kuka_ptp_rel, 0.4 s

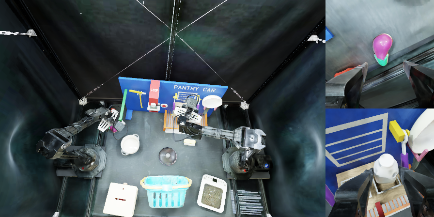R joints -16 12 1 -58 90 105, 276 -143 256, 80 -35 -50, -39 -92 1, 38. L joints 60 -12 45 1 57 89, 216 355 77, -1 0 -100, -87 50 1, 56. Camera -231 66 1244, 45 -4 -89, 1 -100 5

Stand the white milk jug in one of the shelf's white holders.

R: PTP_REL {A1 -0.01, A2 0.97, A3 1.19, A4 0.78, A5 -0.77, A6 3.01}
R: GRIP(0.0)
L: PTP_REL {A1 -0.06, A2 -0.01, A3 -0.05, A4 0.05, A5 -0.03, A6 -0.09}
L: GRIP(57.3)
